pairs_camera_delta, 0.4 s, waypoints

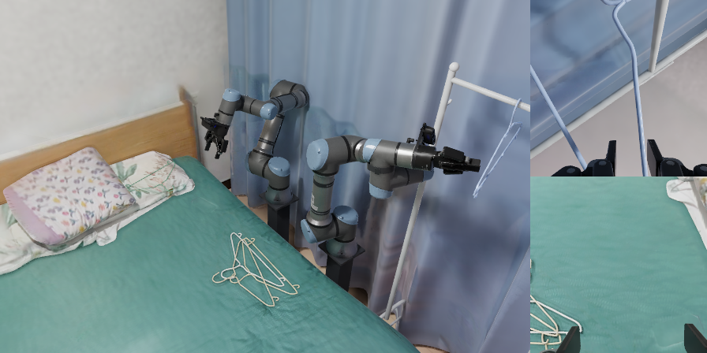R -256 -103 2178, -35 89 31, -60 -46 65, 88. L 603 -32 1312, 87 17 -47, -37 -42 -83, 30. Camera 1598, 0 -81 -58

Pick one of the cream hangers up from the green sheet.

R: position x=-6 y=+105 z=-86 rotation rx=+8.5 ry=-18.1 rz=-13.0 | L: position x=-4 y=-1 z=+2 rotation rx=+0.0 ry=+0.0 rz=-0.1 grip=-1
